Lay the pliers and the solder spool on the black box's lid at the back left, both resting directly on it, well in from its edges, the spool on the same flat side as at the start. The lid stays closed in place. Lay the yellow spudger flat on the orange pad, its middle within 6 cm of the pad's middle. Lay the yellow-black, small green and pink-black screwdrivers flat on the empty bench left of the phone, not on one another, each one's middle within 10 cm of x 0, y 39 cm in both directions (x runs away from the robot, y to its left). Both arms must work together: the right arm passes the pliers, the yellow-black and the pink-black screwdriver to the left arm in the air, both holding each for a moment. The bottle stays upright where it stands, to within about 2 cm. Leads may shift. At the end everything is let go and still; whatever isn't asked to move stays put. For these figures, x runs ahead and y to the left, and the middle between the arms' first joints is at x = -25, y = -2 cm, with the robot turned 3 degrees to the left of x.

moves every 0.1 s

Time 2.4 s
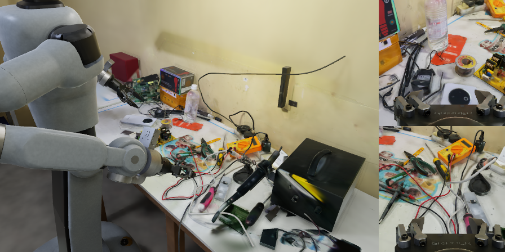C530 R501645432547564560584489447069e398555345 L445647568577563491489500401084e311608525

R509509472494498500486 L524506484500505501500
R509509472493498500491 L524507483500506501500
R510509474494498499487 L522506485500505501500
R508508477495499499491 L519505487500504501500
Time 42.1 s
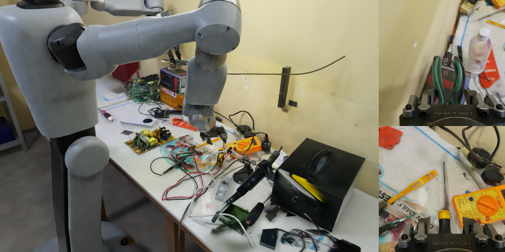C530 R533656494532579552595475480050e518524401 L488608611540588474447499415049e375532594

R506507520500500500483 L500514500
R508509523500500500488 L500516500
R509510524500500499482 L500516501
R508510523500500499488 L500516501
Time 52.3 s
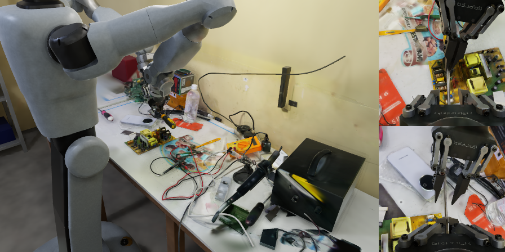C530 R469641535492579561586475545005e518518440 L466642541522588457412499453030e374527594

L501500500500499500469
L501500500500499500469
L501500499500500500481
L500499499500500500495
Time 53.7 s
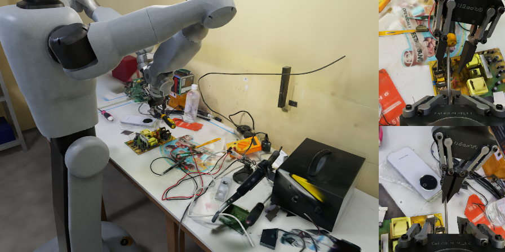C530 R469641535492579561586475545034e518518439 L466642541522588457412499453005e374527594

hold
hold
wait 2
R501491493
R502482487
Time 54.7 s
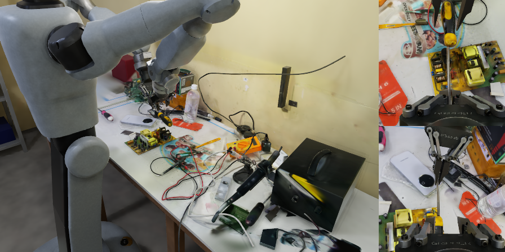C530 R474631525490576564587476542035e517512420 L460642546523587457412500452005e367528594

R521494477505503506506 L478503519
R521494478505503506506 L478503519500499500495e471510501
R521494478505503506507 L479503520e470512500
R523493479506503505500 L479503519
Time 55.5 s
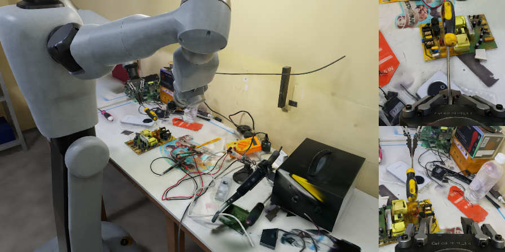C530 R490626508482563575593486534047e509520382 L443645563524587458413499450005e346532592

R524493480506503505500 L479503521e474511495
R524494479505503505500 L480502520
R524493480506503505505 L481502521
R525493480506504505505 L480503522501499500495
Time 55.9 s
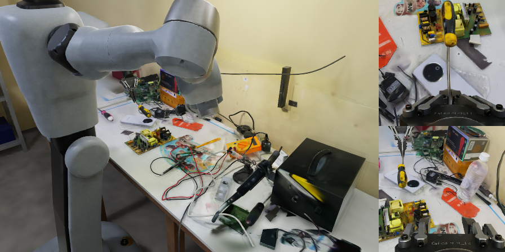C530 R499623499480556580595491530051e501527368 L434646571524587458414500449005e337535590

R524493479506504505506 L478503521
R523493480506503505500 L479503521500499501495
R524493481506503505500 L480503521
R524493481506503505500e468554471 L479503522500498500495e482511493
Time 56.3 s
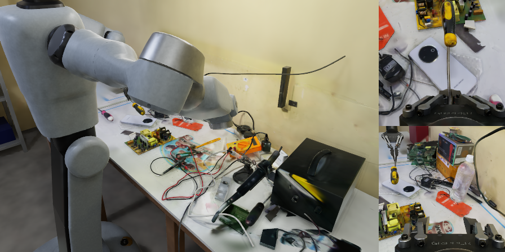C530 R507621491478548585596496527055e492538357 L425647579524588458414499448005e330538588

R520494485505503504500e470553477 L479503522e481512492
R517494490504503503500 L479503522
R512495492502501502505 L480502522
R509499492502501502505 L479503522501498501495
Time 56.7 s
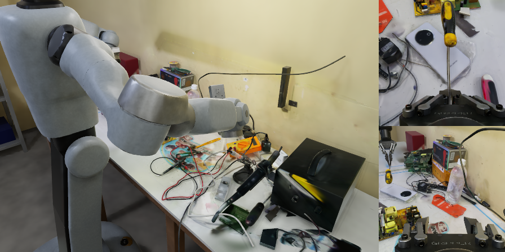C530 R512619487478543587597499525058e485551351 L416648588525587458415499447005e324541585

R508498493502502502500e492512496 L480503522
R507498493502501502500 L480503521
R505499495 L479503522500499500495
R502500498e498504499 L478503523
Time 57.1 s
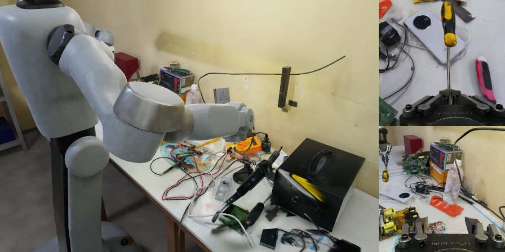C530 R515618484478541588597501524060e483554350 L408649596526587459415499447005e321542583

R500499501 L478504523500498500495
L478504522
L477505521
L478506521
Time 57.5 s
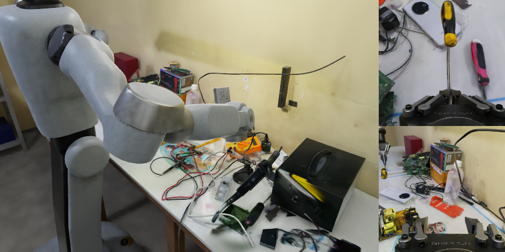C530 R515618485478541588597501524060e483554350 L400650604526587459416500446005e319542582

L478509520500498501495
L477512520
L479516518
L481519517
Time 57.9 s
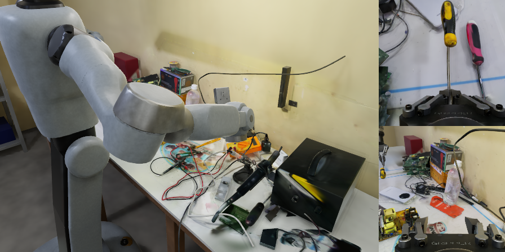C530 R515618485478541588597501524060e483554350 L391655612527587459417500445005e320543582

L485523513
L486526510e510506506
L488525507e509507505
L490522507
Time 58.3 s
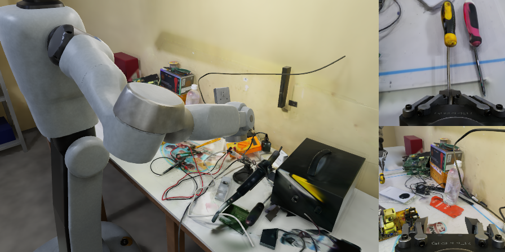C530 R515618485478541589597501524060e483554350 L386665615527587459417499444005e324544585

L495515505
L495511503
L498506501
L500503500
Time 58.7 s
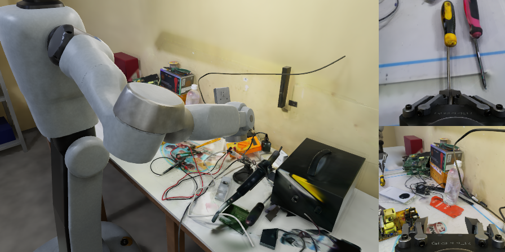C530 R515618485478541589597501524060e483554350 L385668616527588460417499444005e327545586

L501501500500500500535
L500501500500500500535
L500501500500500500528
L500501499500500500510
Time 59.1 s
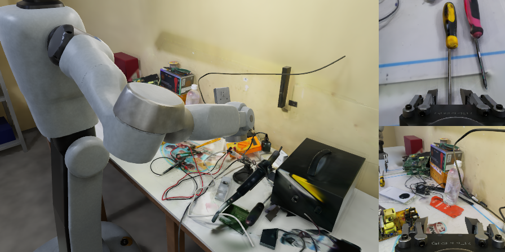C530 R515618485478541589597501524060e483554350 L385668616527588460417500444038e327545586

hold
hold
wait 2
L499494500
L499488500
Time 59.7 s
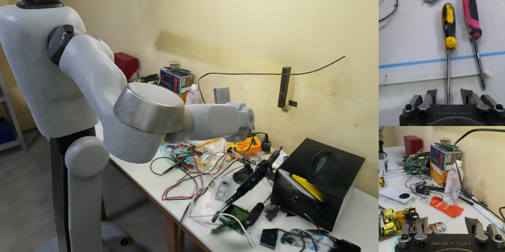C530 R515618485478541589597501524060e483554350 L384667616526588459417499444039e326545586

L501481501
L503479501
L503480501
L502484501
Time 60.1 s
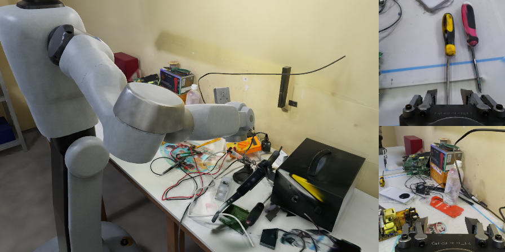C530 R515618485478541589597501524060e483554350 L384660616526588460417499444039e322544583

L501487501
L501490500
L501492500
L501493500
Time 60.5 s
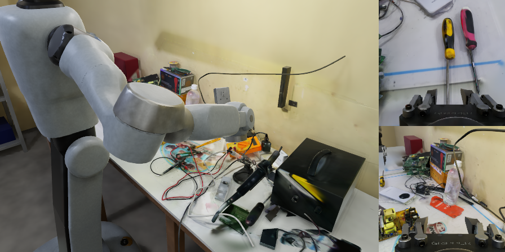C530 R515618485478541589597501524060e483554350 L384656616526588459417499444039e320544582

L501493501
L501493501
L501493501
L501494501
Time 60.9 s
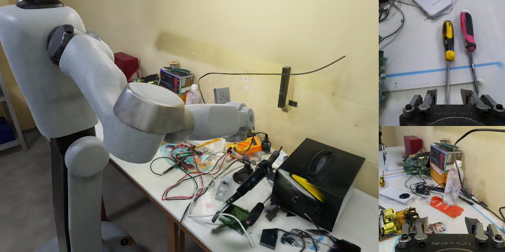C530 R515618485478541589597501524060e483554350 L385654616526588459417499444039e319543581

L501496501
L501498501
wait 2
L507498494500498500500
L513498488499496500500
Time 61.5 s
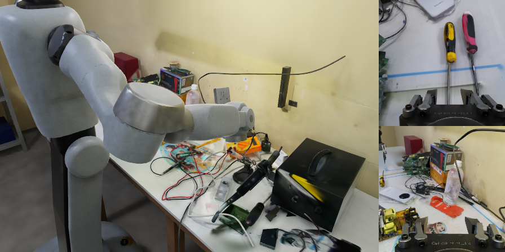C530 R515618485478541589597501524060e483554350 L386653615527588460419499442039e318544581

L520497482499496499500
L522497479499495499500
L523497478498495498500
L523497478498495498500
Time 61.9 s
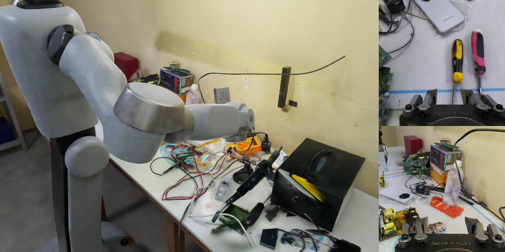C530 R515618485478541589597501524060e483554350 L394653607531586461424499436039e315544579

L522496478499495499500
L523496477499495499500
L524496477498495499500
L523496478498495499500
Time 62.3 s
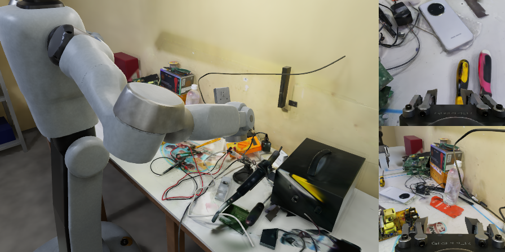C530 R515618485478541589597501524060e483554350 L403651599535586462429498429039e314544578

L522497479499495498500
L522497478499495498500
L522497477498495499500
L522497476498495499500
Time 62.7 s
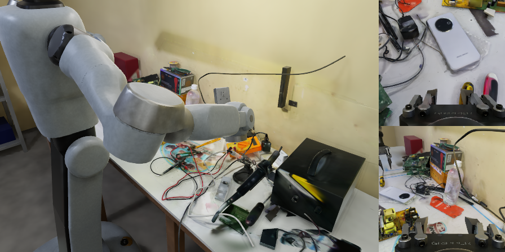C530 R515618485478541589597501524060e483554350 L413650591540584464436498423039e313544577

L521497477498495499500
L521498476498495499500
L521499476498495500500
L521498475498496500500
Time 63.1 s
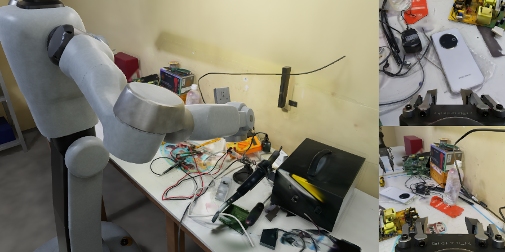C530 R515618485478541589597501524060e483554350 L421649583544583466443497418039e313544578

L521498476499496499500
L520499476499495499500
L520498475498495500500
L521498475498495500500
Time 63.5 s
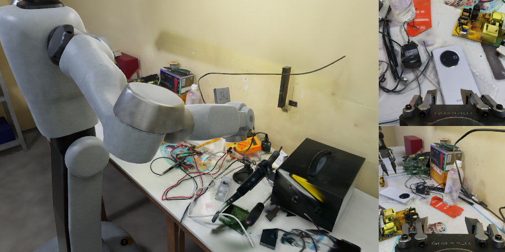C530 R515618485478541589597501524060e483554350 L430648575548582469450496413039e316544579

L521498476498495499500
L519499475498496499500
L519499476498496500500
L520499476498495500500
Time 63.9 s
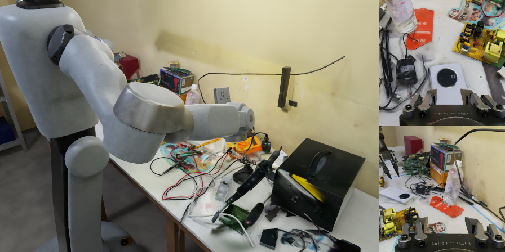C530 R515618485478541589597501524060e483554350 L439647567551581471457495410039e319544582

L521498477499495499500e510508506
L520498476498495499500e510509506
L521497476498495499500
L521498476499495500500
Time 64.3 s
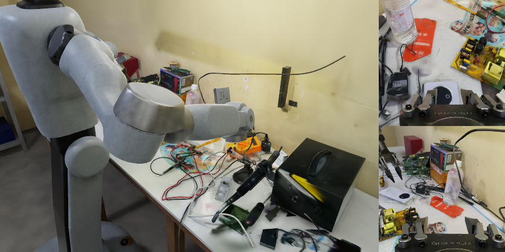C530 R515618485478541589597501524060e483554350 L448646559554580475466493406039e324546585

L521498475498495499500
L521498475498495499500
L520500477498494499500
L520499476498494499500
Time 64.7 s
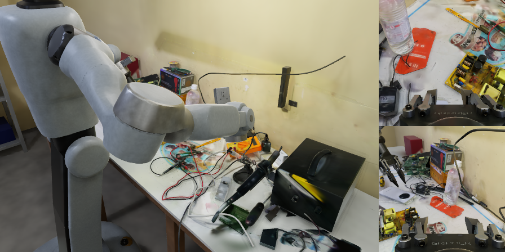C530 R515618485478541589597501524060e483554350 L457646551558579478475491404039e332548588

L519501475498493499500
L520500475498493499500
L519501474497493499500
L520501475498492498500
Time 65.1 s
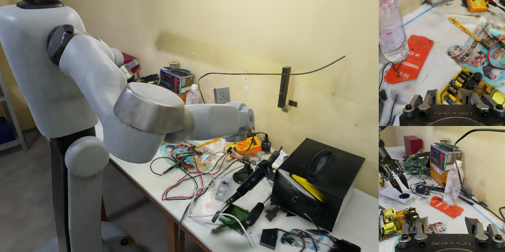C530 R515618485478541589597501524060e483554350 L465646542561577483487489401039e343553592

L519503475498491499500
L519503474497491499500
L519504475497491498496
L518505475497491499500
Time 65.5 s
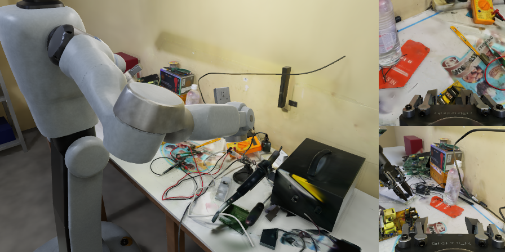C530 R515618485478541589597501524060e483554350 L473648533565576490501486401038e355560593

L517506475497490499495e530531496
L519505476497489498500e530534492
L517507475496489499500
L518507476497489499500
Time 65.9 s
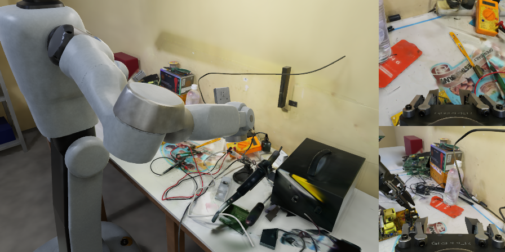C530 R515618485478541589597501524060e483554350 L480650524567574498517482403034e369573590

L517508477497488499500
L517508476497488499500
L517508477497488499495e529537477
L518508477497488499495e526538473
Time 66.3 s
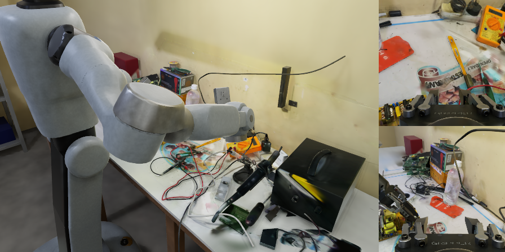C530 R515618485478541589597501524060e483554350 L488653515568573507533478408031e383585583

L516508479497489499495
L514507481497491499500
L510506487498493499500
L509505490498494499500
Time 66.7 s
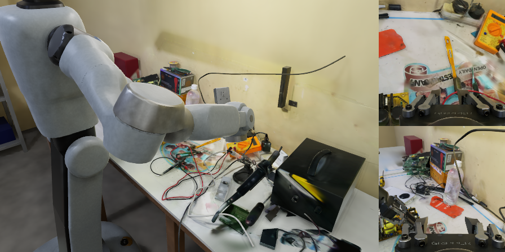C530 R515618485478541589597501524060e483554350 L493655508569572513543474414028e391595574

L507504491499495500500
L505503493499496500500
L505502494499497500500
L504503496499497500500
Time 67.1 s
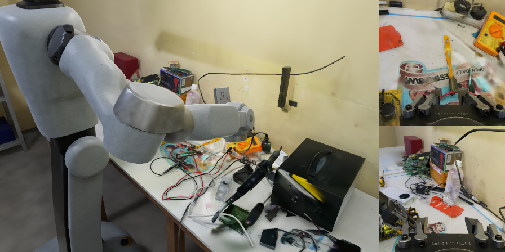C530 R515618485478541589597501524060e483554350 L495656506568572516548473416028e395598570

L504502495499497499500
L502502497
L502502496
L502502496500498500500
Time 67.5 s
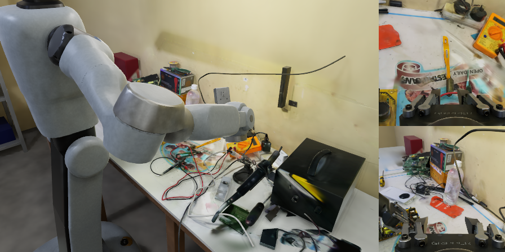C530 R515618485478541589597501524060e483554350 L496656505568571517550472418028e396599568

L502502495499497500500
L502502495
L501502498
hold
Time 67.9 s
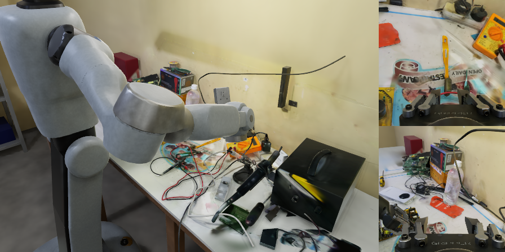C530 R515618485478541589597501524060e483554350 L497657503568571518551472419028e397600567

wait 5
L506505502
L513510505
L518515509
L520518510
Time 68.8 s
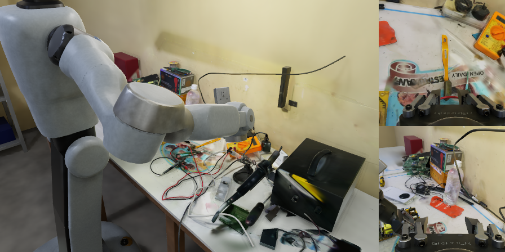C530 R515618485478541589597501524060e483554350 L502661505568571518551471419028e398601566

L518517509
L516516507
L511512504
L507509503e501505494
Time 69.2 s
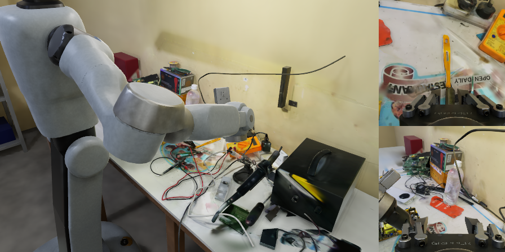C530 R515618485478541589597501524060e483554350 L508667507568571518551472419028e400601564

L504504501e499505495
hold
L501499500500500500472
L501499499500500500472
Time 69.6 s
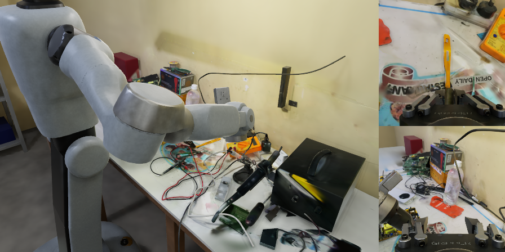C530 R515618485478541589597501524060e483554350 L508667507568571518552472419015e399602563

L501499500500500500483
L500500500500500500488
L500500500500500500488
L500500500500500500488
L506498504
L511495508
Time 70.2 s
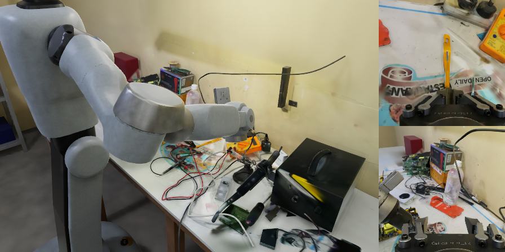C530 R515618485478541589597501524060e483554350 L510667508567572518552472419012e400602564

L513484512
L512475513
L507470513
L502470511
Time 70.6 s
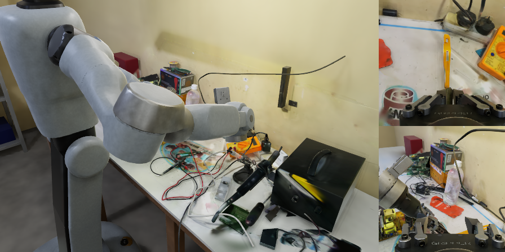C530 R515618485478541589597501524060e483554350 L513658513567572518552472419012e401598566

L499482505e497498503
L500493501e498503499
L498502499
hold
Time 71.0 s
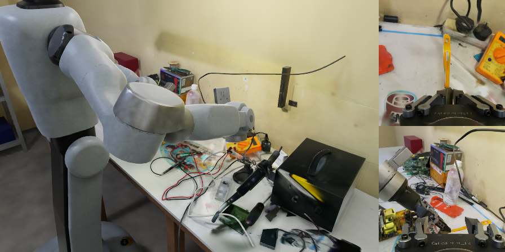C530 R515618485478541589597501524060e483554350 L513655514568571518552472419012e400597568

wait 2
L496500508503505500490
L491500515505510500490
L487500522507514500490
L486500521507516500490
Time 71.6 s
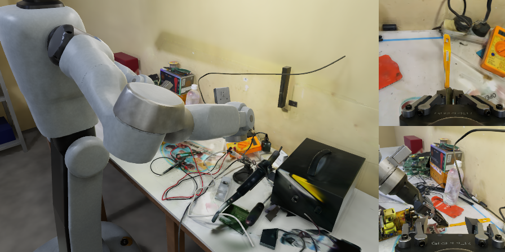C530 R515618485478541589597501524060e483554350 L509655520570570512538478410012e393592575

L485500523507517500490
L485500522507517501490
L485500524508516501490e469481519
L486500523508517500490e469482516
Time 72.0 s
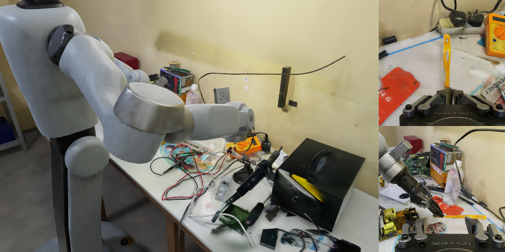C530 R515618485478541589597501524060e483554350 L504655529571570502514489402012e381583584

L485501523507516500490
L485500524507516500490
L484501523507516501490
L485502525508516501490
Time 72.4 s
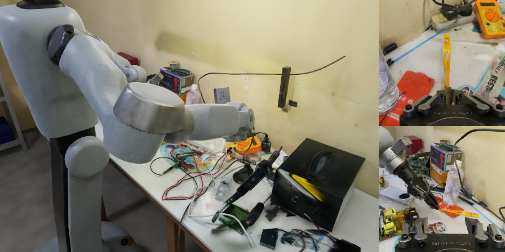C530 R515618485478541589597501524060e483554350 L498655538571570492489499401012e370573590

L485502526508516501490
L485502527507516501490
L486504527507515500490
L487506527507514500490
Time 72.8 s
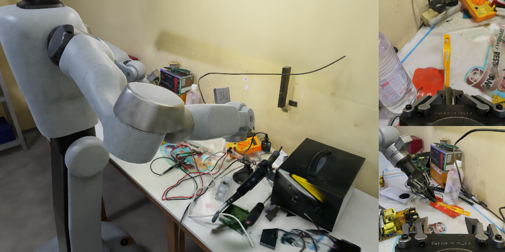C530 R515618485478541589597501524060e483554350 L492656548567572483465510407012e364564593

L489513524505510501490
L494517524503506501490
L496520518
L499519516
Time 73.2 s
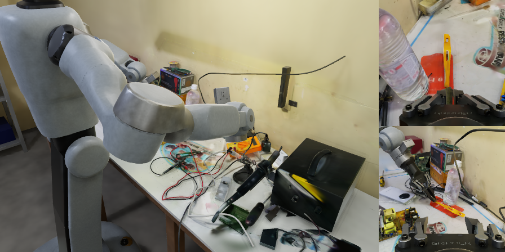C530 R515618485478541589597501524060e483554350 L489662556565573480458513410012e363562593

L499515508
L499511505
L500505502
L500503500
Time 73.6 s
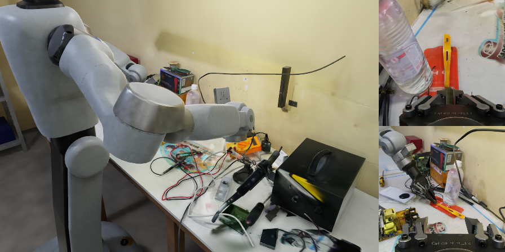C530 R515618485478541589597501524060e483554350 L489666558565573480458513410012e363563593

L500501498500500500514
L500501498500500500514
L499501497500500500511
L499501498
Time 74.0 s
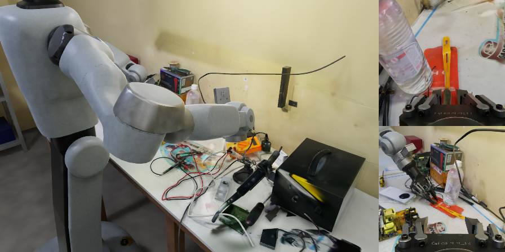C530 R515618485478541589597501524060e483554350 L489666558565573481458513410024e363563593

hold
hold
hold
L497490498
L493480497
